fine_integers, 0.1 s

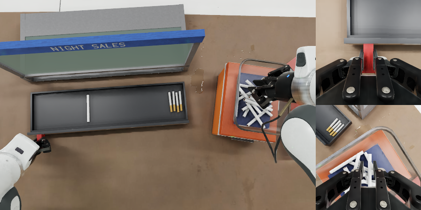R 603 -277 204, 23 27 -94, 75 -66 0, 23. L 449 401 44, 34 3 -94, 8 -100 0, 18. Camera 446 18 877, 15 -2 -99, 0 -100 2
60350,-27651,20403,-26869,-12218,-4833,2334,44853,40111,4384,-30787,-1247,-5416,1752

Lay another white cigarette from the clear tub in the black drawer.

60860,-27424,19869,-26806,-12355,-4783,2352,44879,40114,4381,-30785,-1237,-5416,0
